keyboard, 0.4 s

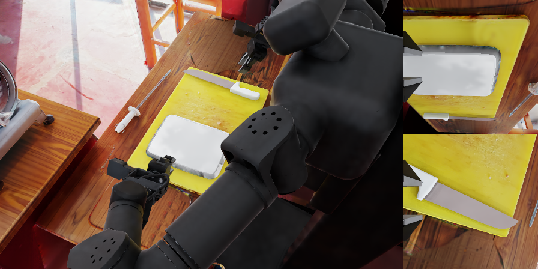R 168 875 974, -43 90 3, 5 -1 100, 37. L -96 878 525, 25 64 72, 24 -77 59, 28. Camera 993, 1 81 59, 100 -1 0

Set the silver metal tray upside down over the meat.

L> a1 r2 x1
